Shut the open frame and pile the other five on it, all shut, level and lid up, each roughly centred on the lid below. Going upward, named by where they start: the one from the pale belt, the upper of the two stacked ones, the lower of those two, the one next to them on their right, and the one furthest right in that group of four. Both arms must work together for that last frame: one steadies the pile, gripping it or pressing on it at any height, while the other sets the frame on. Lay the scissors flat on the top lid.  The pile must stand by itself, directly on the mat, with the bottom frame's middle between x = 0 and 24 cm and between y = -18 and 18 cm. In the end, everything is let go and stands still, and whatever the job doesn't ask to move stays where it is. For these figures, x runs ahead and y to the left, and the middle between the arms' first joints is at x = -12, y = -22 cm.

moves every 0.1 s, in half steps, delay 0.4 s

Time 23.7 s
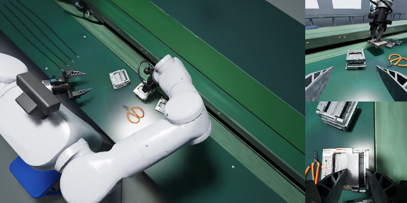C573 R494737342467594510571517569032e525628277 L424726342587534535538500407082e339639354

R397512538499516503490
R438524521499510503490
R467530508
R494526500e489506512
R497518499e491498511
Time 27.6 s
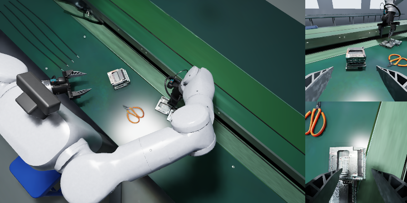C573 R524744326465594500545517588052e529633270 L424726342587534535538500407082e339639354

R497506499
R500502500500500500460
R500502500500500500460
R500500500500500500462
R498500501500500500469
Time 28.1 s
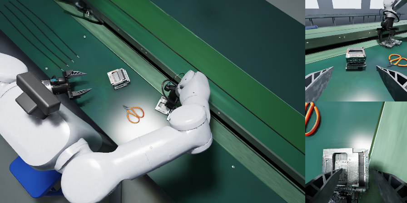C573 R521751325465594500545517588052e528637272 L424726342587534535538500407082e339639354

R498484501500500500469
R500466500500500500469
R503456501
R505456503
R503472503
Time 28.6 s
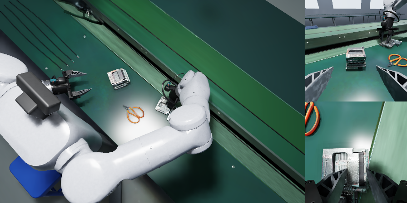C573 R521751325465594500545517588032e528637271 L424726342587534535538500407082e339639354

R503486503
R501496502
hold
hold
hold
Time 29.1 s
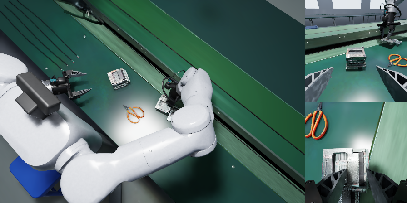C573 R521744325465594500545517588032e529632269 L424726342587534535538500407082e339639354

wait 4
R483492507500506500490
R469486516500512500490
R437472534500522500490
R416464547500532500490
R393454554503536501490
R386452558503540501490
R380452558503538501490
R380454558501538502490
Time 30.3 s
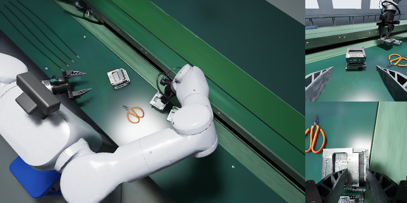C573 R513740330466594504557517580032e529629269 L424726342587534535538500407082e339639354

R371472557501532502490e487538531
R367488558501528502490e476546551
R373502550499522504490
R386510545501516502490
R429524528501510502490
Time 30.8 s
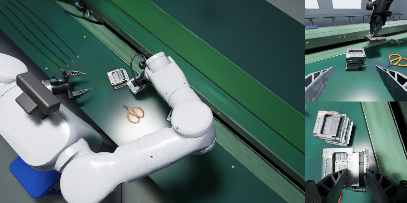C573 R486729345471594518584516553032e528628271 L424726342587534535538500407082e339639354

R460532512e475510533
R489528504e485496519
R498514501
R501504502499500498521
R501502502499500498521
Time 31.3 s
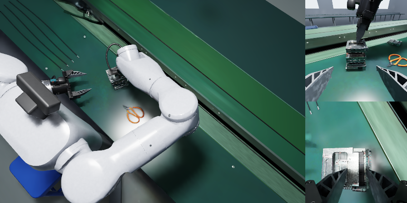C573 R463730356473593523591517537032e521637283 L424726342587534535538500407082e339639354

R498502501500500500518
hold
hold
hold
R505486496
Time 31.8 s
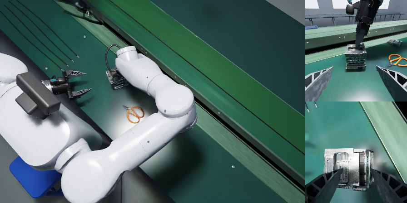C573 R462733356473594522591517537051e520636285 L424726342587534535538500407082e339639354

R510470493
R541464477502492499500
R570468462502484499500
R603488447499478498500e534452441
R616502441499474498500e529454443
R625514438499474498500
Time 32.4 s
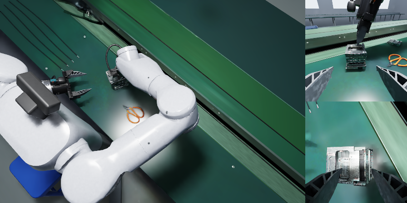C573 R463730355472594522590518539052e521634283 L424726342587534535538500407082e339639354

R624518441499474498500
R622522440499474498500
R620524440499474498500
R619524438499474498500
R619524438499474498500
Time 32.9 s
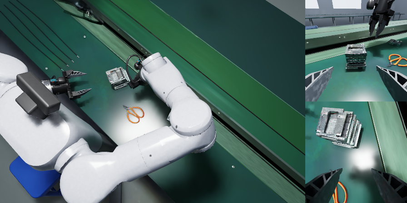C573 R487729341467593515578518560052e528625270 L424726342587534535538500407082e339639354

R619524438499474498500e511522474
R617528439499474498500e510530478
R600528444500478500500
R589526450498480501500
R564518464498486501500
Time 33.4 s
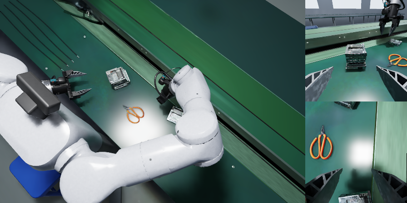C573 R516735325465594506559517579052e531625263 L424726342587534535538500407082e339639354

R542514474499492498500
R515508489
R505504494
hold
hold
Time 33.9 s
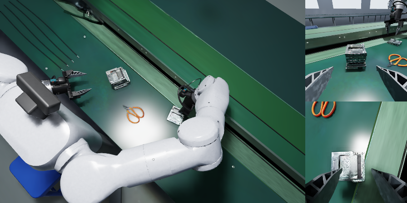C573 R537740314465594499543517589052e532631261 L424726342587534535538500407082e339639354

R496516495 L512506505
R494532494 L523510507
R489544493498502501500 L539512511
R486548494 L544514514
R486538496 L546514513
R489526497 L546514513
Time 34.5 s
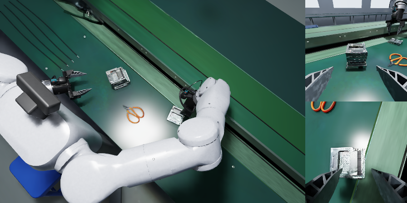C573 R538742312465594499542516589052e532632261 L425727343587535536538500408082e340640355

R494512500 L546514513
R496506501 L546514513
R499502503500500500460 L541512510
R498502501500500500460 L534508508
R498500501501500502462 L520504504
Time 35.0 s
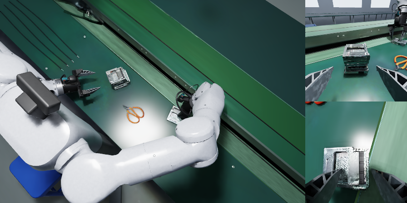C573 R536751311465594499543517589052e532637263 L435731346586535536538500408082e344646358

R498500501501500502469 L511500501
R500482500500500500469 L504500501
R500466500500500500469
R503456503
R505456503 L504498501
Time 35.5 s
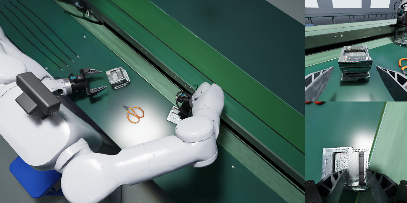C573 R536751311465594499543517589032e532637263 L441734349587535536538500407082e349650360

R503472503
R503488503
hold
hold
hold
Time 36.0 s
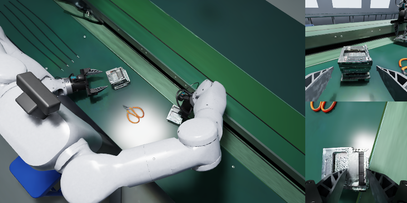C573 R535744311465594498543518589032e532633261 L442734349587534536538500407082e349650361

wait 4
R488494508500504500490 L507502502
R474490516500508500490 L516506505
R445478534500516500490 L523508507
R424470546502520499490 L524508509
R403462559503522501490 L522506510
R396458563503526501490 L521506508
R390456565503526501490 L512504505
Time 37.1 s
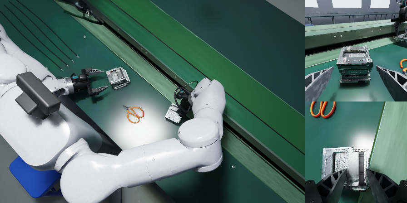C573 R532742313465594500548518586032e532631260 L444735349587535536538500407082e350651361

R388456566503526501490 L505502503
R388458566501526502490 L501502502500500500486
R388458564501526502490e496516520 L500500500500500500486
R385462563500524500490e492526528 L500500500500500500491
R380468560501524502490 L500500500500500500493
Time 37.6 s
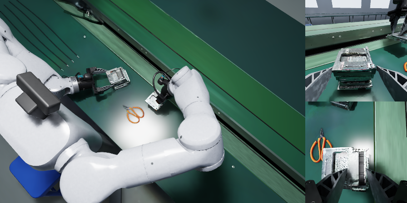C573 R509733328467594509568517571032e532625261 L448736351587534535538500407082e353654362

R378482560501524502490 L500500500500500500493
R377494561501524504490 L500500500500500500494
R386506552501518504490e457512578
R399512546501516502490e451498578
R448522529499508496490
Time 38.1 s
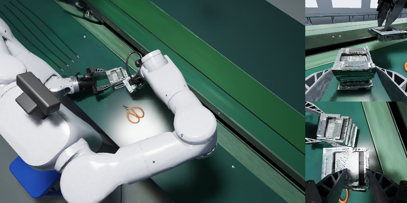C573 R483724345471594518585516550032e529629269 L449736351587534535538500407075e353654363

R473528515
R491524505
R494516500
R496508501501502502521e494488508
R498504501501502502521e494482508
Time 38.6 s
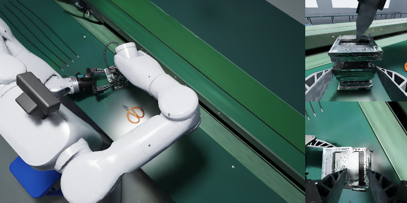C573 R462726355473594522591517537032e521632283 L449736351587534535538500407075e353654363

R503500501501500497518
hold
hold
hold
hold
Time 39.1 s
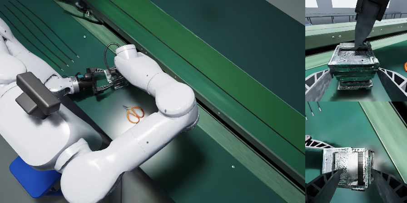C573 R461729356473594523591518536051e520632285 L449736351587534535538500407075e353654363

R503486497
R506472494
R522466468501492497500
R531466444503484495500
R542488414503478491500e532454440 L500500500500500500514
R548506397505472488500e532458434 L498500501500500500508
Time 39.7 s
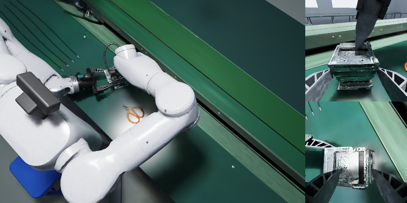C573 R461728355473594522591518537052e520631284 L449736351587534535538500407075e353654363

R548530391503470489490 L488494495500500500506
R543544397501474491490 L476490491
R540556398501476491494 L453486483
R538558398501476491500 L434482476
R533552410500478492500 L427480474
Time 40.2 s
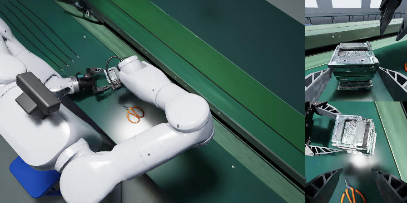C573 R469725337476595520583510555050e527623273 L449736351587534535537500407081e352653362

R528544422500482494500 L427480474
R520530448501488496500 L444486482
R514520462499492498500 L459494488
R506508486 L479496494
R503502495e503506491 L489500499
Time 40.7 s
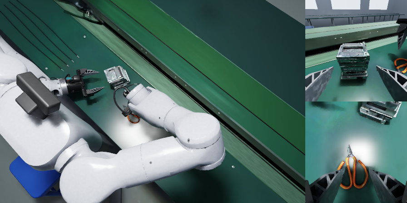C573 R479738314479596518569501573043e531623261 L437730346588533535537500407082e346647359

Re504506492 L496500499
L496502499
L496502499
L496502499
hold
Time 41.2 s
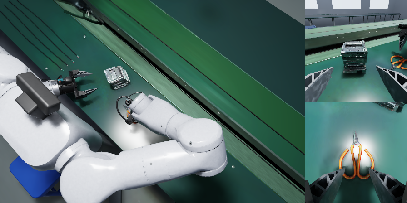C573 R481742307480597517565500576043e532623258 L431728344587534535537500407082e342643357

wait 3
R496516501
R495530504
R492544507
R490550507499498498500
R489540505
R490526503
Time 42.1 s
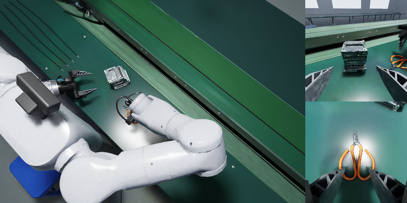C573 R481744307480597517565500576043e532625259 L430729344587534535537500407082e342643356

R497512503
R499506503
R501502504502500499460
R501500502502500499460
R501500502500500500472
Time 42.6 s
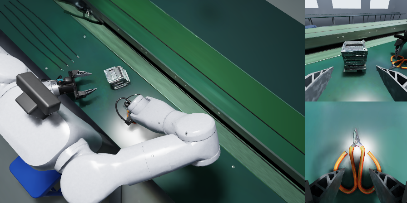C573 R479752309481597516564500576043e531632264 L430729344587534535537500407082e342643356

R500500500501500502480
R501482502500500500480
R503466501500500500480
R501458504
R504458505
